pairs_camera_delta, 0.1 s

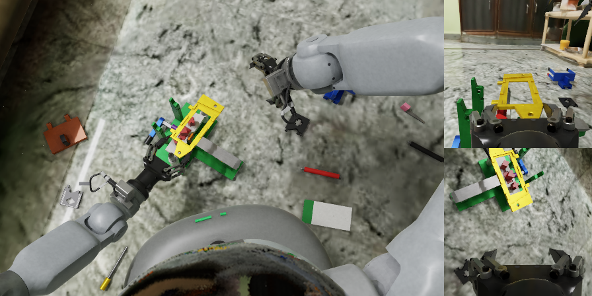R 94 -161 999, -28 -3 96, -48 -86 -17, 89. L -115 -13 1118, 57 -67 48, 82 53 -23, 76. Camera 1261, 0 -24 -97

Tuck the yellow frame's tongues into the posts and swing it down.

R: position x=+0 y=+0 z=+0 grip=+1 | L: position x=-11 y=+4 z=+13 rotation rx=-0.5 ry=+2.4 rz=-1.6 grip=-41
